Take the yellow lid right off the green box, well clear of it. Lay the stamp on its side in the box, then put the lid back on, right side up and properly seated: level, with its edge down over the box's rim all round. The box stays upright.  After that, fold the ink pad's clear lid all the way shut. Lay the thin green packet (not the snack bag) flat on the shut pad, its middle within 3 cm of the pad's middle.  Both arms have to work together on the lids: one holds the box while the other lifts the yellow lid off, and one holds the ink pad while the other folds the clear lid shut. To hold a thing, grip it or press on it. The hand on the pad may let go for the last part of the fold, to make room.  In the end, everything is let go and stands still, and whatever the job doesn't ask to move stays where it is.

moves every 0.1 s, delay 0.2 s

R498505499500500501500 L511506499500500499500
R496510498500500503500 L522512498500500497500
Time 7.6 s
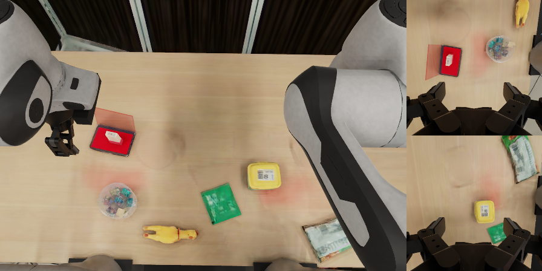C568 R558655311502600499496499400085e553570194 L432659310497600495495494400085e428570196

R493519497500499505500 L541522496500499495500
R492523496501499506500 L549527496500498493500
R489530495501499508500 L557531495500498491500
R488534494501498509500 L558532495501499489500
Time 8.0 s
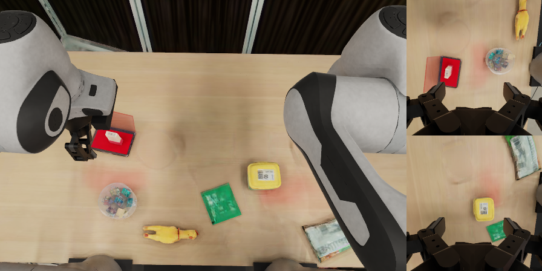C568 R556660310497600499496498400085e553570194 L443664309503600494496495400085e427570197

R487537493501498509500 L559533494501499488500
R487538494501499509500 L560534494501498487500
R486538494500499510500 L560535495500498486500
R487539494500498510500 L560535496501498484500
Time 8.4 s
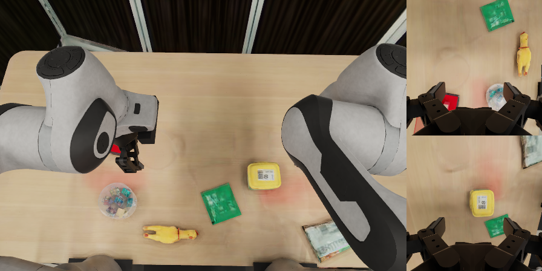C568 R552674307486599499498499400085e556569196 L466677306518598495497496400085e425567205

R487538495501498510500 L560535496501498483500
R487538494501499509500 L560535495501498482500
R488537494501499509500 L560535495501498481500
R488536495500498509500 L561535497502498479500
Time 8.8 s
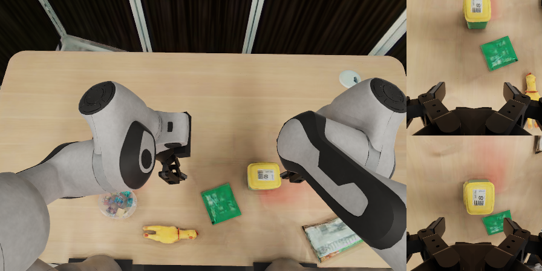C568 R546690304472596499500499400085e560566205 L491691304540592497499497400085e427563222

R490531497500499508500 L560535497502498477500e550510555
R492526497500499506500 L562538496502497476500e554516555
R494518499501499505500 L556535498503497479500e548518549
R494514499501500504500 L548529500503497482500e540518541
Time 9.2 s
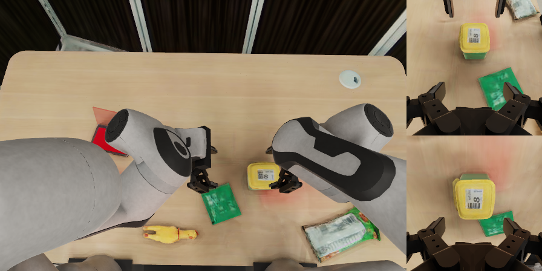C568 R542704301462592498502499400085e564563219 L510702301560580497499497400085e439564241

R497507500 L525516501502498491500
R499503500 L504502502
L498494502
L500498499
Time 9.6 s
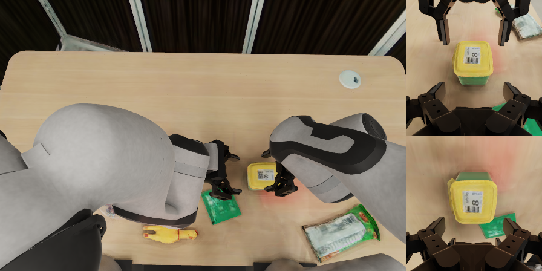C568 R540708301458591499502500400085e564563226 L525712301574567501502499400085e452569255

L500502499
hold
hold
hold
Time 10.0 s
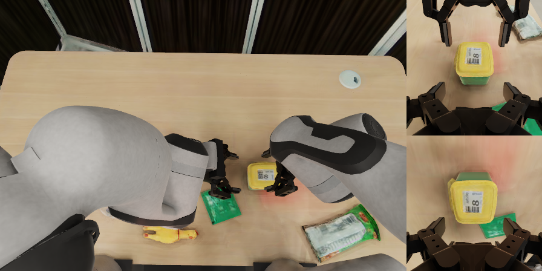C568 R541708301458591499502500400085e564563227 L524711301574567501502500400085e452569254

hold
R500507501 L509511499
R500515501 L517522499
R500520501 L523529500500499500500
R500518501 L523527502
R499513502 L520520502
R500512501 L518520501
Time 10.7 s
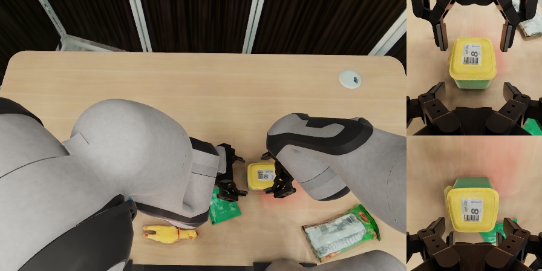C568 R541714301458591499502500400085e561563235 L531720300574567501502499400085e459574260

R500508501500500500465 L510512501501499500460
R500504501500500500465 L503504502501499500460
R499500501500500500469 L499497501501500500460
R499500500500500500478 L499497500500500500460
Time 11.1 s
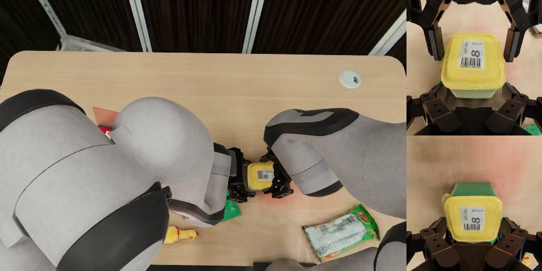C568 R541718301458591499502500400077e558564242 L537727301574567502503499400077e466580265

R499500500500500500478 L499499499500500499467
R499500499500500500478 L499499499500500499467
R499497499 L499499499500500499468
R500493499
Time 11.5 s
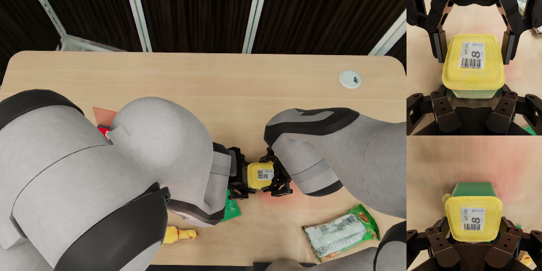C568 R541718301458591499502500400072e558563241 L537726301574567502503500400062e466579264

R503482500
R507473500
R527471499
R545476498
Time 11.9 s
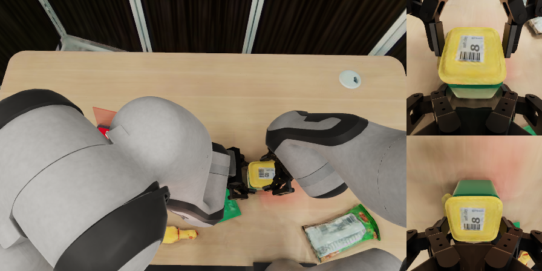C568 R542713302458591500502501400072e561563235 L536726301574567502503499400062e466579264

R562481499
R565482502
R552486502 L501499500500500500523
R537491500 L500500500500500500523
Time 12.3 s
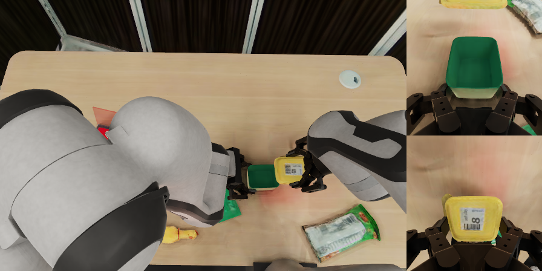C568 R561704302458591500502501400072e566563221 L536726301574567502503499400062e465579264

R514497499 L500500500500500500523
R504500499 L500500500500500501515
L500500500500500501506
hold
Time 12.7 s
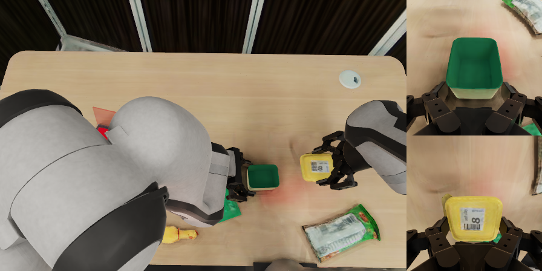C568 R574700302458591500502501400072e566564221 L536726301574567502503500400082e465579264

hold
hold
hold
hold
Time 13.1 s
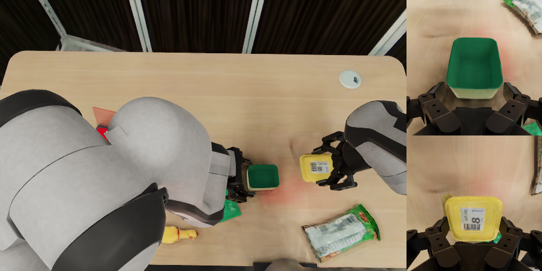C568 R573700302457591499502500400072e566564221 L536726301574567502503500400085e465579264

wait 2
L494491500
L488481500
L473461500500500501500
L463450500501500502500
L450459506502500513500
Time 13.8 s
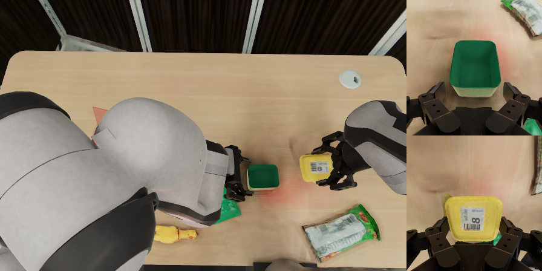C568 R573700302458591499502500400072e566564221 L533721301573568502503500400085e461576260

L444474511503501522500
L443488517505502530460
L443490517506503531460
L438495517506504534460
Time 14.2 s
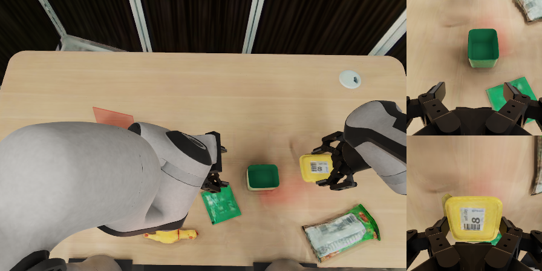C568 R573700302458591499502500400072e566564221 L513707305557582505502505400083e446566246

L433495519505505538460e476494480
L424495525506506545470e481496484
L414497526507507553480e487497489
L401500528508508561489e493499498
